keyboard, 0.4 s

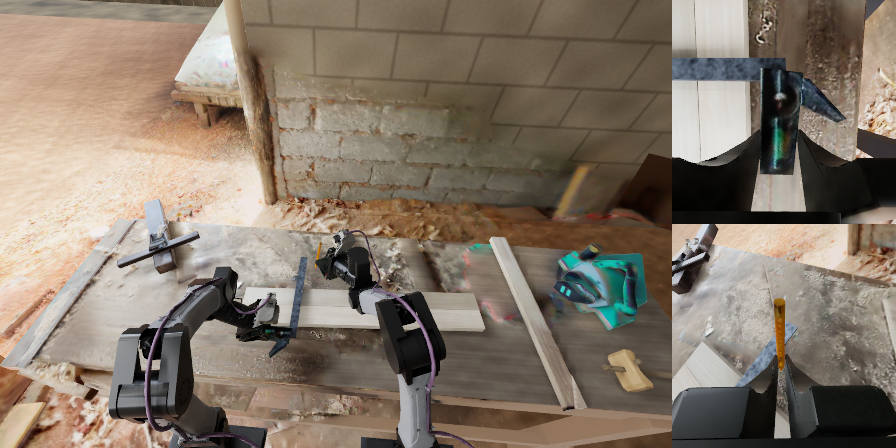R -34 791 541, -65 22 72, 74 38 55, 7. L -175 824 322, 72 69 -2, -3 1 -100, 37. Camera 894, 2 75 67, 100 -3 0

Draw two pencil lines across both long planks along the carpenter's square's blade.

R> a21 f17 s28 i12 q7 l2 x7 L> x37
